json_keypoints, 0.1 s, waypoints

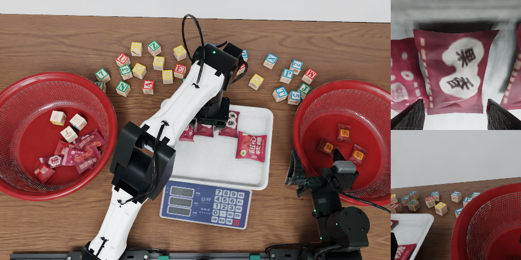R 240 -237 186, 100 6 -7, 5 -100 -9, 100. L 338 12 112, -16 1 -99, -12 -99 1, 51. Camera 27 70 913, 35 -4 -94, -1 -100 4
{"right": {"points": [120.8, -243.9, 194.7, 237.3, -177.3, 191.1, 243.2, -297.1, 180.7]}, "left": {"points": [357.9, 10.4, 230.1, 334.0, -23.4, 112.0, 342.4, 47.2, 111.5]}}

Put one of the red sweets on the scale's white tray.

{"right": {"points": [120.7, -243.9, 194.9, 237.3, -177.3, 191.7, 243.2, -297.1, 181.1]}, "left": {"points": [357.9, 10.8, 221.2, 332.7, -22.4, 103.0, 341.0, 49.8, 103.2]}}
